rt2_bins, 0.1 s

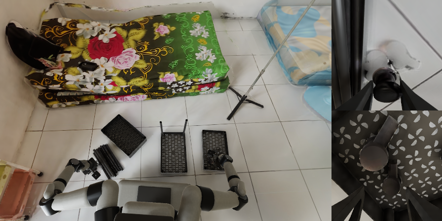R 363 -448 49, -1 1 -100, 87 -49 -2, 54. L 265 458 56, 1 -2 -100, -77 64 -2, 34. Camera 43 -50 1379, 49 1 -87, 6 -100 2

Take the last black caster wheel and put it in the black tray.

0 130 137 142 137 129 125 102 132 121 142 118 126 127 255
